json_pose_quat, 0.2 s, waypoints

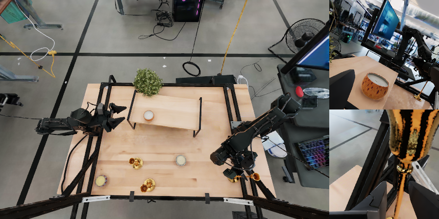R -251 -387 162, -74 -54 -41, -59 81 1, 22. L 38 225 243, 22 -96 16, -88 -12 46, 80. Camera -252 7 928, 42 1 -91, 2 -100 0
{"right": {"position": [-0.251, -0.387, 0.162], "rotation": [0.520, 0.264, -0.796, 0.164], "gripper": 0.022}, "left": {"position": [0.038, 0.225, 0.243], "rotation": [0.605, 0.588, -0.269, 0.465], "gripper": 0.080}}

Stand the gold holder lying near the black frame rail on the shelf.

{"right": {"rotation": [0.520, 0.265, -0.795, 0.164], "gripper": 0.000}}
